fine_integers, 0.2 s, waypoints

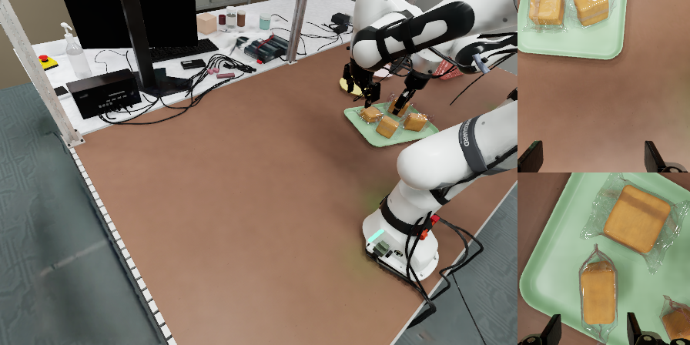R 290 79 139, 4 0 -100, 17 -99 1, 61. L 338 351 253, -7 -30 -95, -97 25 0, 89. Camera -44 1165 767, 47 -48 -75, -63 -77 10
28981,7875,13869,31224,2689,589,6135,33829,35059,25328,17667,-22726,2870,8880

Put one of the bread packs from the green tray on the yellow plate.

29097,7950,13501,31172,2713,647,6227,33831,35055,25318,17665,-22734,2880,8880
